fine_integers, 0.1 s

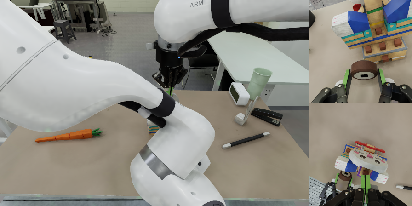R 440 -52 213, 0 0 -100, 48 -88 0, 0. L 311 -25 56, 81 18 -56, 9 -98 -19, 51. Camera -64 7 562, 78 -1 -62, -1 -100 1
44021,-5195,21290,-30393,-7774,43,10,31074,-2467,5593,-26062,128,-13522,5129

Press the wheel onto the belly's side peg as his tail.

44022,-5190,21288,-30391,-7777,24,47,30653,-4841,4605,-26323,-713,-14306,1128
